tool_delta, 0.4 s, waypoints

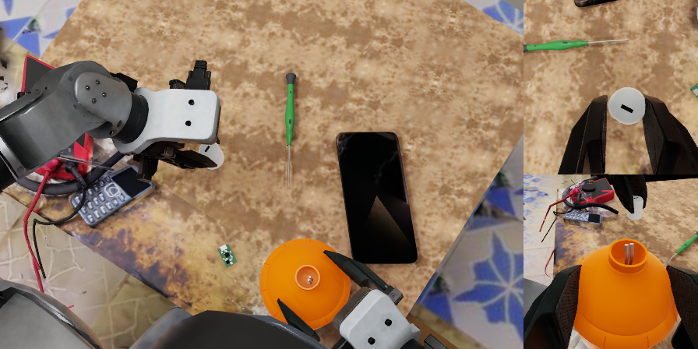R 45 629 72, -67 32 67, 70 -3 71, 60. L -53 669 219, 63 77 -4, -11 3 -99, 22. Camera 754, 0 96 28, 100 0 0

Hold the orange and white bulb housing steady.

R492500500499497504499 L585549509465499538478
